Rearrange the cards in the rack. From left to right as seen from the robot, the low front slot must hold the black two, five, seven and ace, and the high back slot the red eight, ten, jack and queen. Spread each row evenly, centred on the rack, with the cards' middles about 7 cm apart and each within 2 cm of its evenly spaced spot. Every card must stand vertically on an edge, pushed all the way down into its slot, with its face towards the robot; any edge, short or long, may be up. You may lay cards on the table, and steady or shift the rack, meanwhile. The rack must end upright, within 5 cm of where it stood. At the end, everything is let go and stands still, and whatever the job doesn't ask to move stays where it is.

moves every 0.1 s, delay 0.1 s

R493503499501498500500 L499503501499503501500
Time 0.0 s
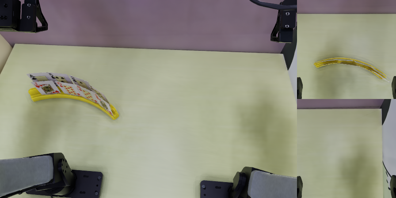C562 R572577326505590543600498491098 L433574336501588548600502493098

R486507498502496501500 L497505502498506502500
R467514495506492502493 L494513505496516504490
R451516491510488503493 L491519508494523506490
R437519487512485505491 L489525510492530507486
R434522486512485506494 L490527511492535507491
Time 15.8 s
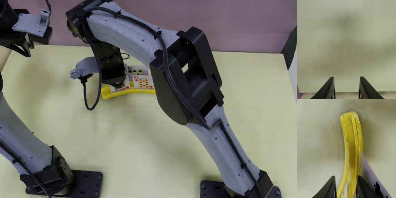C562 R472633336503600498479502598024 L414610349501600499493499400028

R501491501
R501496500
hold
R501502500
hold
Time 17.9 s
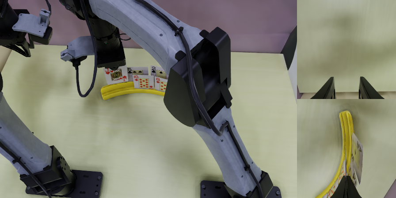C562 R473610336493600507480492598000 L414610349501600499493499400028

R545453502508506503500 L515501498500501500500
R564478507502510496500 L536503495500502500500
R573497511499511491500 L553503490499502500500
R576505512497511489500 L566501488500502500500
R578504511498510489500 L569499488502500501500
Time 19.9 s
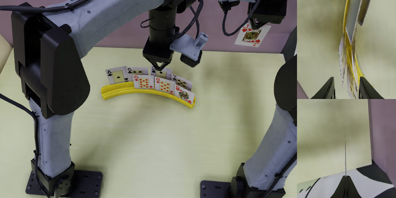C562 R563596352511599512526485595000 L506617340500600500470500404028

R504506502497500498500
R503503501
hold
hold
hold
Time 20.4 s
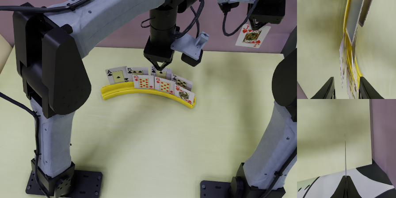C562 R564597353513599510526487596000 L506617340499600500472499404028

hold
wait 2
L500503502
L500506503500499500500
L500510503
L499513502
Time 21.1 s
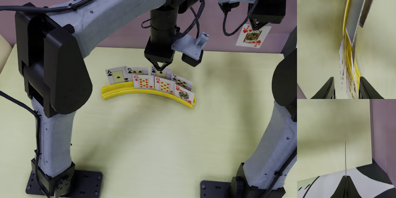C562 R564597352513599510526487596000 L507617340499600500473500404028

L498520501
L495526498
L495522497
L494517497
L495510498
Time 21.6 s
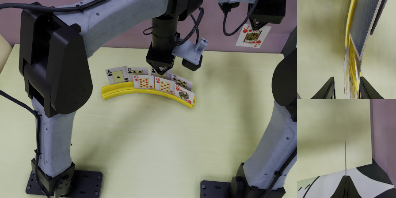C562 R564597352513599510526487596000 L507624341500600500473500404028

L495507498
L495505498
L496505498
L496505498
L496505498
L496503499
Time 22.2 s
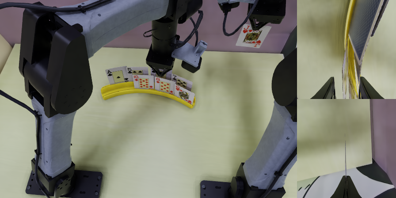C562 R564597352513599510526487596000 L507625340499600499473499404028

L497500500
L499498500
L500497500
L500497500
L500497500
L500497500
L500497500
L500497500
L500497500
L500498501
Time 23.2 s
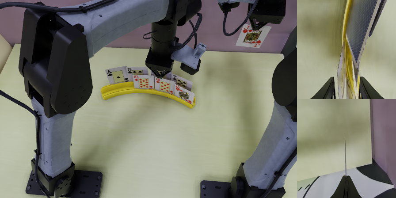C562 R564597352513599510526487596000 L506626340498600499473498404028

hold
hold
L500500500500500500478
L500500501500500500478
L500500501500500500485
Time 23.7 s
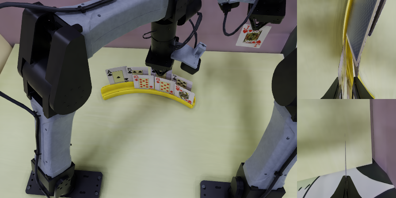C562 R564597352513599510526487596000 L506626340499600499473499404003

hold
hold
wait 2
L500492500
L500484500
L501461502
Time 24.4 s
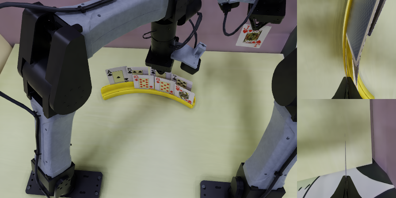C562 R564597352513599510526487596000 L506624339498600498473498404001

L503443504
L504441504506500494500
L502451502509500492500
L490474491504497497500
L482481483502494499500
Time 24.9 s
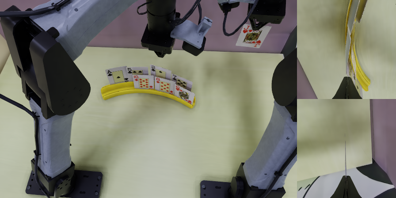C562 R564597352513599510526487596000 L505604339504600504473505404000

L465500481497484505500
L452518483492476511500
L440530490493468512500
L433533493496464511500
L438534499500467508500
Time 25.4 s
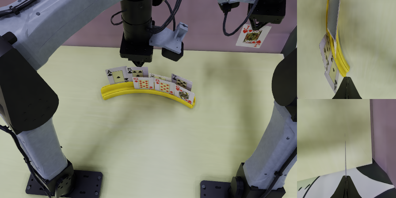C562 R564597352513599510526487596000 L486609332493600497500497400000

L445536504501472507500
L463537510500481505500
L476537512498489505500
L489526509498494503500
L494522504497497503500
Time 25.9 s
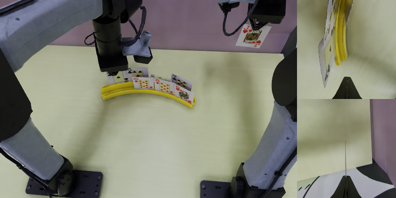C562 R564597352513599510526487596000 L472621336490600499524502403000

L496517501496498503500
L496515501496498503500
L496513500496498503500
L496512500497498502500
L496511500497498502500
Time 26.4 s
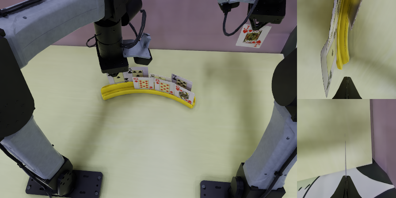C562 R564597352513599510526487596000 L473623336490599499524501403000

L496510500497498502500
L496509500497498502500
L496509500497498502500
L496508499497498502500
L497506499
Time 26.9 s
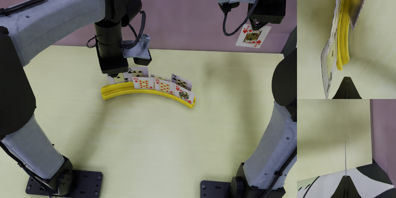C562 R564597352513599510526487596000 L472624336489599497526500403000

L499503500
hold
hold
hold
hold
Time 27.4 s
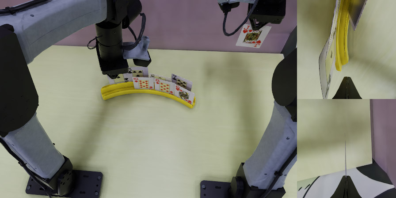C562 R564597352513599510526487596000 L471625336488599496527499404000

L500493500500501500514
L500486500500501500507
L509473500503504499511
L518461504507508497506
L535466502512516495511
L548475498516523493507
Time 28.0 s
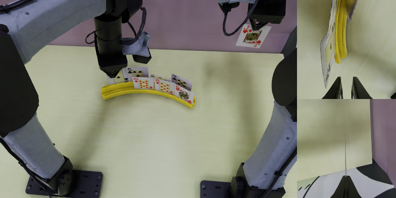C562 R564597352513599510526487596000 L474619336487599497523500403017

L556482493517528492509
L556485490518530492506
L551490487516529494507
L547492487515528496505
L534492489511522497500
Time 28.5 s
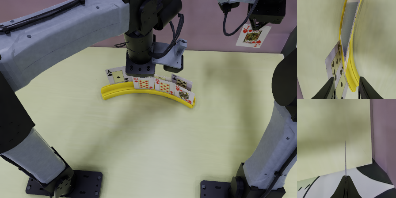C562 R564597352513599510526487596000 L497617334502598522489522403029

L524491491509517498500
L512490494506511499500
L507490495505508499500
L504490496504505498500
L504489496503505498500
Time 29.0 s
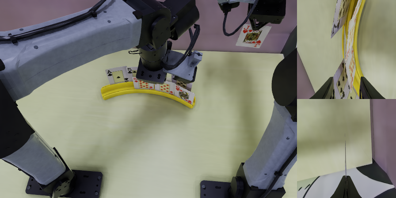C562 R564597352513599510526487596000 L502617333504596527478527406030

L504489495503504498500
L505489495503504498500
L504491496502503498500
L502495498
hold
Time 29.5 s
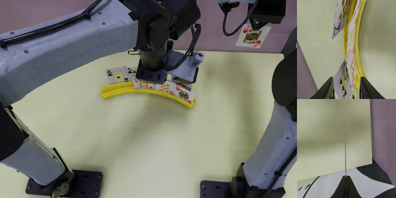C562 R564597352513599510526487596000 L503615332507595529475530408030

hold
hold
L502508503
L504517506
L502524507
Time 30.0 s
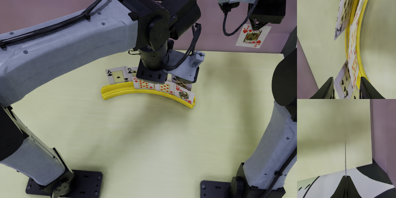C562 R564597352513599510526487596000 L504615333509595531475532409030

L500529506
L499527504497500503500
L497524503497500503500
L497517502497500503500
L497513502497499502500
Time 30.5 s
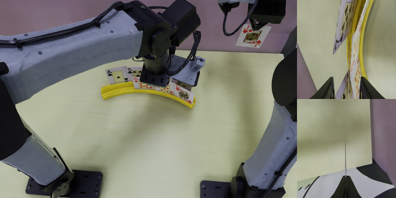C562 R564597352513599510526487596000 L506621334510594531473533409030

L497512502497499502500
L497512502497499502500
L497512502497499502500
L497512502497499502500
L496510502497499502500
L497505502
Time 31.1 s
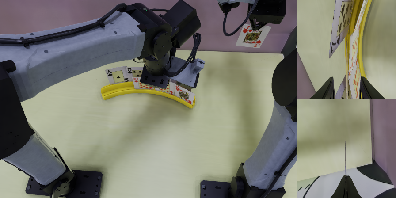C562 R564597352513599510526487596000 L505623334508595530473531409030

L498502501
hold
hold
hold
L500500499500500500476
L500499499500500500476
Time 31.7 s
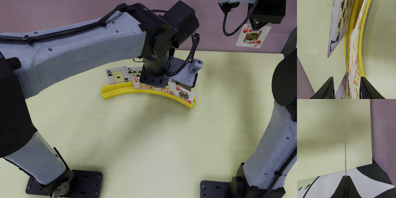C562 R564597352513599510526487596000 L505624335507595529473530408016

L500499499500500500484
hold
hold
hold
hold
L500492499
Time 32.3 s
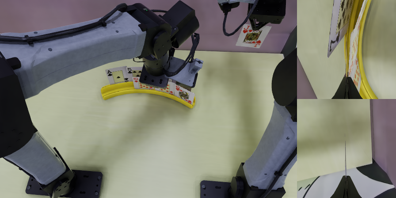C562 R564597352513599510526487596000 L505624335507595529473530408001

L501484500
L503462502
L507442506503500497500
L510438508503500495500
L509446508501500496500
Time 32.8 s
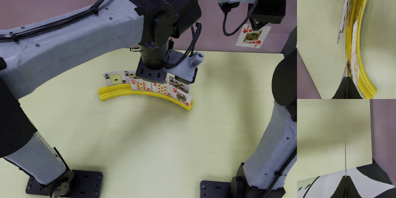C562 R564597352513599510526487596000 L503610333504596526472526408001

L507465506492499499500
L507479505484499502500
L499492503483496501500
L491498501485492498500
L472505498489484500500
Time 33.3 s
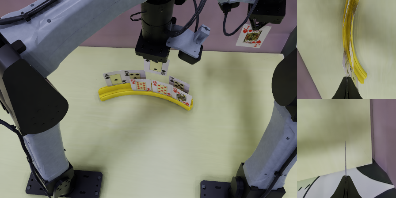C562 R564597352513599510526487596000 L500603333497600506477505403001

L461512499493476503500
L448521495496470505500
L440521493500467505500
L445523501504470504500
L452527508505474504500
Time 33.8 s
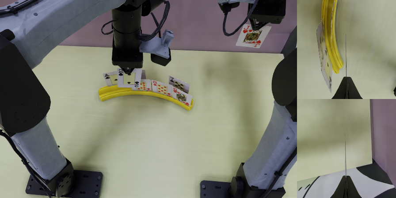C562 R564597352513599510526487596000 L480614331491599494512495401001

L468529514504484504500
L479527515503491504500
L490517512503496502500
L494513508501498503500
L496509505501499503500
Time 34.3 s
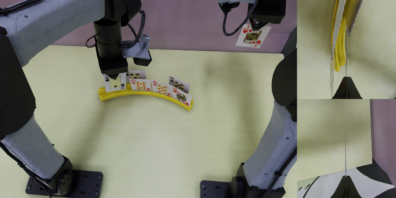C562 R564597352513599510526487596000 L472623335490599494525497403001

L497507506
L497504505
L497503504
L497503504
L497503504
L497503504
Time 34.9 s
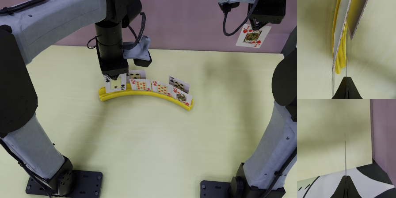C562 R564597352513599510526487596000 L472624336489599495525498403001

L497502502
L498501502
hold
hold
hold
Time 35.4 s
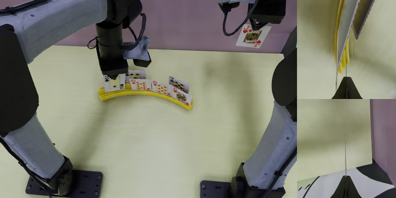C562 R564597352513599510526487596000 L471625336487599496526499403001

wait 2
L499496496
L497492493
L496488489
L495484487501501499500
L497484490
L499487493
L499492495
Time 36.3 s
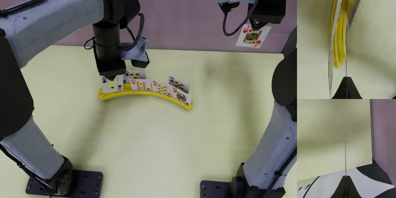C562 R564597352513599510526487596000 L470623334487599496526499403001

L500493495
L500493495
L500492496
L500493497
L501496498
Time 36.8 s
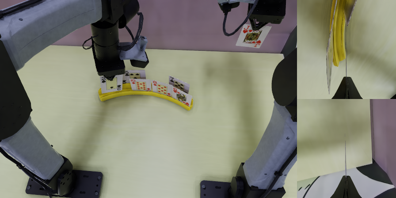C562 R564597352513599510526487596000 L470622333487599496526500403001

L501498499
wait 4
L499501502
L497503504
L498507505
L499511506
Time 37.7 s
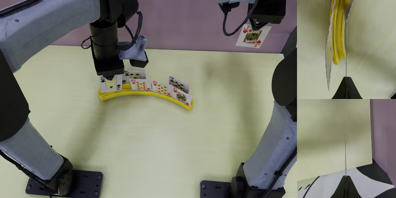C562 R564597352513599510526487596000 L470621333487599496525500403001

L499513506
L499513506
L498511505
L498510504
L497510504
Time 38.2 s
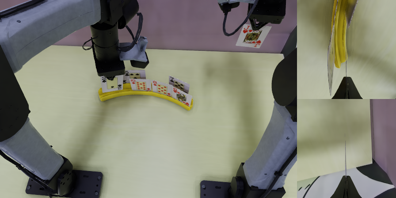C562 R564597352513599510526487596000 L470623334488599498524501403001

L497510504
L497510504
L497510503
L498507502
L499504501
hold
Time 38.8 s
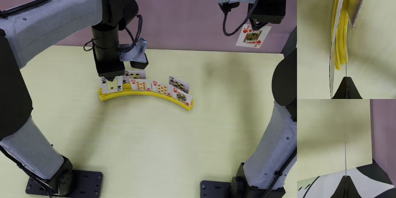C562 R564597352513599510526487596000 L469625334487599496525499403001

hold
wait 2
L501502503
L502504505
L502506504
L502505503499500500500
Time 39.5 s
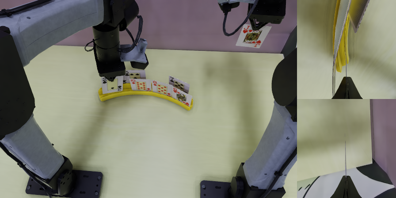C562 R564597352513599510526487596000 L470627336487599496526499403001

L501505501
L500506500498500501500
L500506499498500501500
L500506499497500501500
L500504499
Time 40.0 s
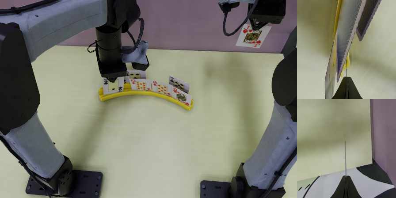C562 R564597352513599510526487596000 L470629336486599493526497403001

L500502499
hold
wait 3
L499500500501500497500
L498501500502500493500
L497501499502500491500
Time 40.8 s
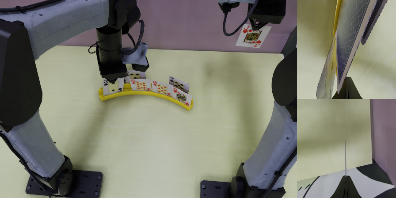C562 R564597352513599510526487596000 L469630337487599494526497403001

L499501495501500490500
L501501494500501492514
L503501494500501493512
L504494495500501495508
L503484497502501495500
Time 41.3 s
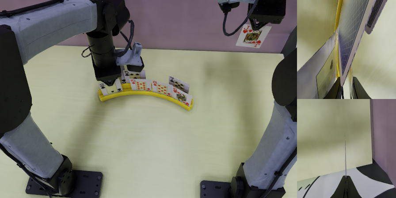C562 R564597352513599510526487596000 L468632336494600494526496404012

L507468498504502495500
L511455499506504495500
L530454504508511494500
L545460505508517494500
L556473502505523495500
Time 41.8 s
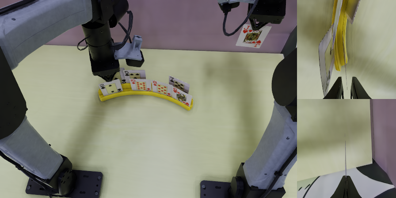C562 R564597352513599510526487596000 L472621335496600497518498402012

L559484501502525496500
L547493501500520497500
L536495499500515498500
L521493499501509497500
L515492499501505497500
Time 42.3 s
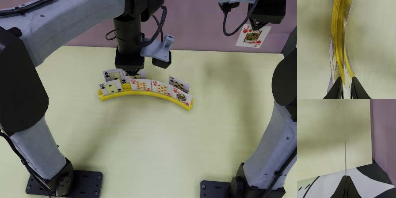C562 R564597352513599510526487596000 L487619335497600499495498400012

L511493500501503497500
L510493500501503497500
L510493499501503498500
L510493499501502498500
L508495499
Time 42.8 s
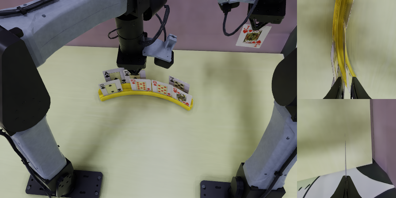C562 R564597352513599510526487596000 L489618336498600500493500400012

L505498499
L502499499
hold
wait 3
L500511500
L500523500
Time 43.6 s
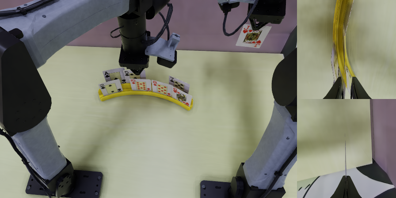C562 R564597352513599510526487596000 L490617336499600500492500400012

L499526501
L496523501497499502500
L497516503
L496514504
L496514502499500501513
